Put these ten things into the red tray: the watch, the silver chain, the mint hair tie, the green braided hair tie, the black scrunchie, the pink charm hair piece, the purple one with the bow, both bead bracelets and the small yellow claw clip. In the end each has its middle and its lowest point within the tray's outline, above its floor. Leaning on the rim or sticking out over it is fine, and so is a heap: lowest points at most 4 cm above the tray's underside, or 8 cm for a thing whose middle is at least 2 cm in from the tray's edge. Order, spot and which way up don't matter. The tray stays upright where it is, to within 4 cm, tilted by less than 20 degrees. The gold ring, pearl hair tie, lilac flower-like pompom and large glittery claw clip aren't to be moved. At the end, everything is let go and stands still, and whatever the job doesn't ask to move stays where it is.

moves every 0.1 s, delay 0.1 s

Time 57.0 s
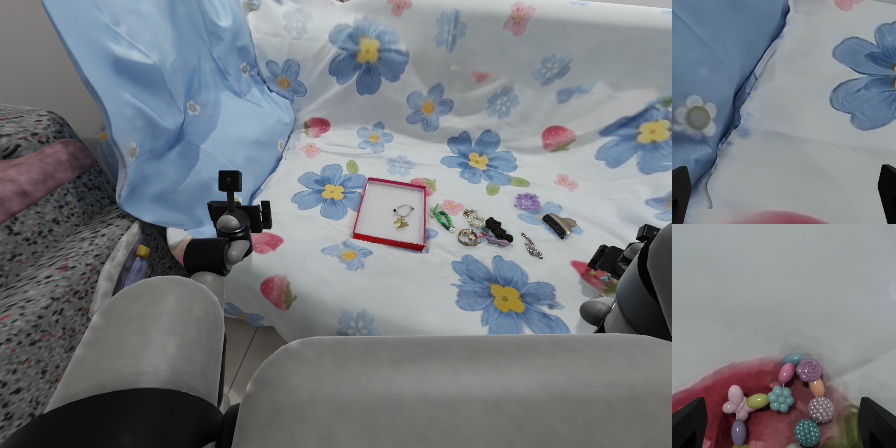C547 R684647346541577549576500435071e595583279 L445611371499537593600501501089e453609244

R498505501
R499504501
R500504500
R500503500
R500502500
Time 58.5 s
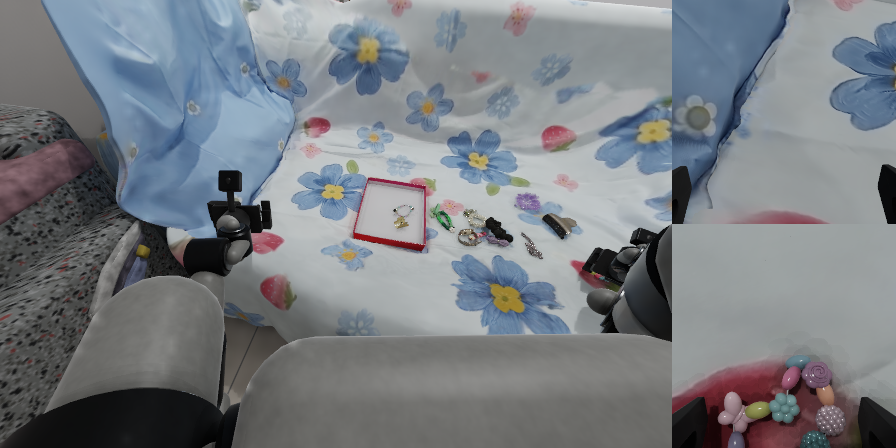C547 R684651347542576550576501435071e597579281 L445611371499537593600501501089e453609244

R499503499
R499503499500500500460
R499503498499500500460
R498502499499500501460
R499502499499500501460
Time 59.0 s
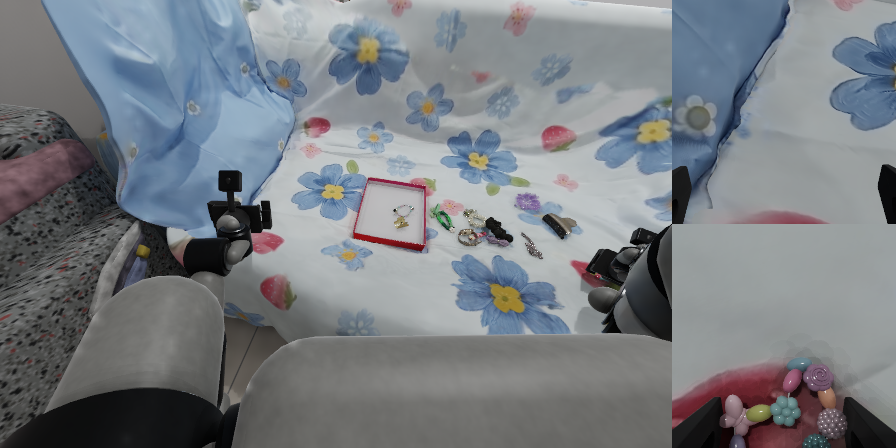C547 R685651347542575550576501435056e597579281 L445611371499537593600501501089e453609244

R498503498499500500460
R498490499e493516492
R498478499
R499469499
R499465499
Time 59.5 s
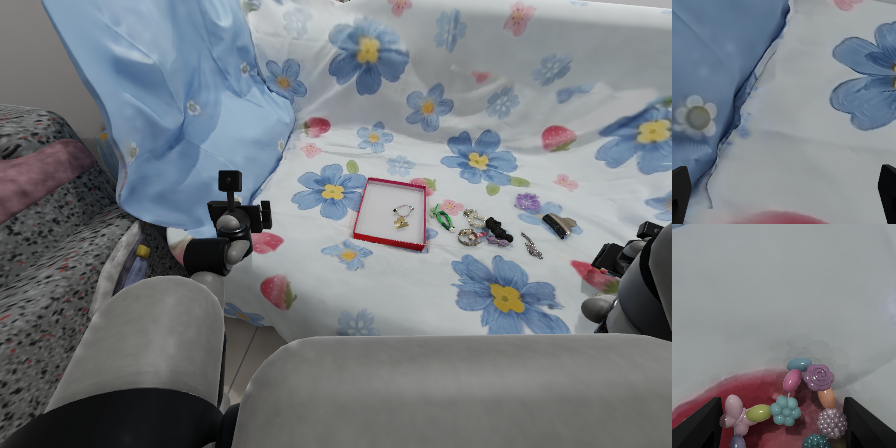C547 R685644347543576549576499435056e595582279 L445611371499537593600501501089e453609244

R498480500
R499495500
R498504498
R498503499
R498502500
